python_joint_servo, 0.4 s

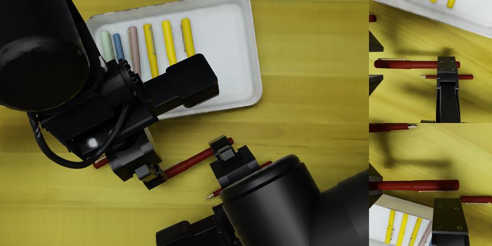R joints -89 -21 126 -134 -67 68 -36, 272 -44 79, 41 22 -88, 78 42 47, 12. L joints -85 32 -108 -103 110 67 4, 246 58 108, -42 -22 -88, -78 -41 47, 32. Camera 300 2 698, 2 2 -100, 0 -100 -2
right.servo_j([-1.549, -0.365, 2.191, -2.342, -1.162, 1.182, -0.629])
right.gripper.move(0.012)
left.servo_j([-1.489, 0.558, -1.877, -1.792, 1.920, 1.174, 0.062])
left.gripper.move(0.032)

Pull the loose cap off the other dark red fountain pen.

right.servo_j([-1.548, -0.364, 2.188, -2.342, -1.164, 1.186, -0.629])
right.gripper.move(0.000)
left.servo_j([-1.465, 0.551, -1.887, -1.796, 1.906, 1.142, 0.076])
